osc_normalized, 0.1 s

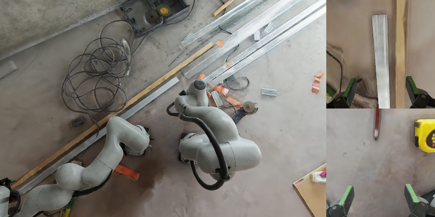R 277 -116 101, -11 7 -99, -62 -78 1, 91. L -441 876 168, -8 8 -99, 70 71 0, 90. Camera 21 14 1303, 16 2 -99, 15 -99 0

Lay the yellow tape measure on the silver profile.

[-0.012, -0.089, -0.004, 0.011, 0.017, 0.012, -1.00, -0.001, 0.000, 0.003, 0.000, 0.000, 0.000, -1.00]
